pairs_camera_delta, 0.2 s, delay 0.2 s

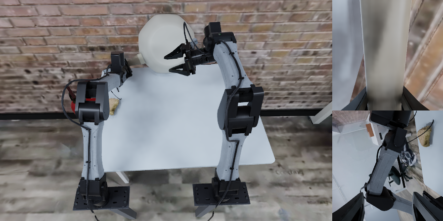R 15 -180 752, -94 14 30, 31 70 65, 55. L -223 -248 1078, -3 -45 89, -38 -82 -43, 31. Camera 829, -2 -54 -84

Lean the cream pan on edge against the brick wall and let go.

R: position x=+0 y=+0 z=+0 grip=+1 | L: position x=+2 y=+3 z=+3 rotation rx=-0.4 ry=-0.2 rz=+1.7 grip=-31
